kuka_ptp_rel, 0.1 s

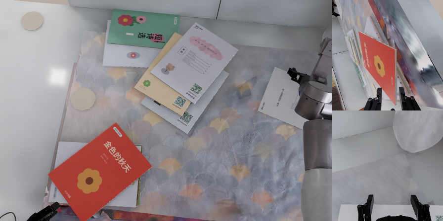R joints 37 19 -15 -57 40 45 -27, 658 -365 14, 65 -21 -73, -31 -95 0, 70. L joints 0 108 89 -120 41 13 50, 181 314 56, 67 -53 -53, -38 38 -85, 33. Camera 163 19 962, 33 3 -94, 10 -99 0

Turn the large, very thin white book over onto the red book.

R: PTP_REL {A1 -1.21, A2 -0.86, A3 1.16, A4 -2.01, A5 0.55, A6 0.98, A7 -2.58}
R: GRIP(70.0)
L: GRIP(33.0)
